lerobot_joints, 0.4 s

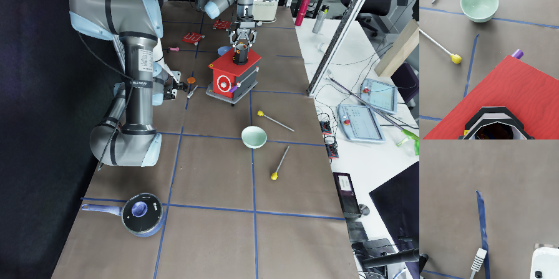R joints -5 -90 120 -48 70 178, 158 -140 86, 25 46 -85, -97 7 -24, 87. L joints -42 -150 -93 -82 -123 15, 504 -36 310, 4 -25 -97, -99 -14 0, 66. Camera 404 -1125 1024, -3 57 -82, 100 7 1
{"right_j1.pos": -5.5, "right_j2.pos": -89.9, "right_j3.pos": 119.9, "right_j4.pos": -48.3, "right_j5.pos": 69.7, "right_j6.pos": 178.4, "right_grip.pos": 100, "left_j1.pos": -41.9, "left_j2.pos": -149.7, "left_j3.pos": -93.0, "left_j4.pos": -82.4, "left_j5.pos": -122.8, "left_j6.pos": 14.6, "left_grip.pos": 76}

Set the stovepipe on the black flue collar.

{"right_j1.pos": -5.5, "right_j2.pos": -89.9, "right_j3.pos": 119.9, "right_j4.pos": -48.3, "right_j5.pos": 69.7, "right_j6.pos": 178.4, "right_grip.pos": 100, "left_j1.pos": -41.9, "left_j2.pos": -149.7, "left_j3.pos": -93.0, "left_j4.pos": -82.4, "left_j5.pos": -122.8, "left_j6.pos": 14.6, "left_grip.pos": 100}
